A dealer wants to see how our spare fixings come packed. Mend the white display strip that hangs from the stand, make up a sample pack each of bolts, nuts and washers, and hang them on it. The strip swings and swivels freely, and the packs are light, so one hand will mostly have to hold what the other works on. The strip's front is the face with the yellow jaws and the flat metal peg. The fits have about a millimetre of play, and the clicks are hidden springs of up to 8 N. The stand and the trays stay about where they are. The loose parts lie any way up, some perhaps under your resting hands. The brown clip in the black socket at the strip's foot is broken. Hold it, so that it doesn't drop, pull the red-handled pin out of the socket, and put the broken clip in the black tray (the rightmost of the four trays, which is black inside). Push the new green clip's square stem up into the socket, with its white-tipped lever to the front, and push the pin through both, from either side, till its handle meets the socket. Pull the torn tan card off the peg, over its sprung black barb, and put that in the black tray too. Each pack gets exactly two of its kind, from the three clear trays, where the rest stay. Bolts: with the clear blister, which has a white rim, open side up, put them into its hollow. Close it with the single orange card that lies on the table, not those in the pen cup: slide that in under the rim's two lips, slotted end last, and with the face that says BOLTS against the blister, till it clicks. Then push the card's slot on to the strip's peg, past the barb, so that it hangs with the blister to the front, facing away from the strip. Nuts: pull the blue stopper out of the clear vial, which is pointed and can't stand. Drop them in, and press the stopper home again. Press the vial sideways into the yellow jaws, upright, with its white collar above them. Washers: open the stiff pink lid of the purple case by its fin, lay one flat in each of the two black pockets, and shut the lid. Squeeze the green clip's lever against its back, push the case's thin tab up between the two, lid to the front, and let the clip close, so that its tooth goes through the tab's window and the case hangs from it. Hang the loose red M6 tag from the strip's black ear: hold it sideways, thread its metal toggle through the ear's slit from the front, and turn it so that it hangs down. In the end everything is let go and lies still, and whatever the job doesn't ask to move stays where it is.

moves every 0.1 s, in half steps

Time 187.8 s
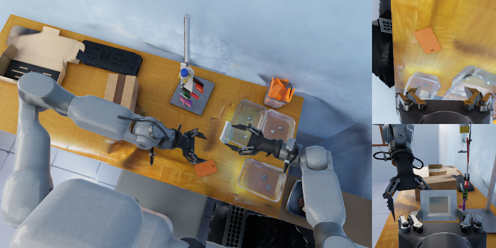C573 R539765320412534534536500593074e591690218 L523778309571570492504507600089e384709336

L501396570500532458500
L502396573500532458500
L503412571500526464500
L507422563502522468500
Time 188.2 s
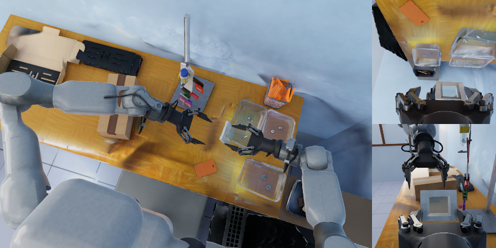C573 R539765320412534534536500593074e591690218 L523758320584548473529503596089e373705334

L518450540501516478500
L528474526501508485500
L530494502501506491500e525524506
L524508496e520524504
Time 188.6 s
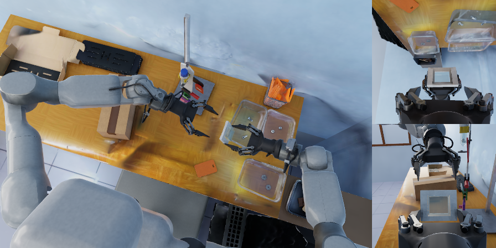C573 R539765320412534534536500593074e591690218 L528754324586540468535499594089e376707335

L516506497
L509502497
L504500499
hold
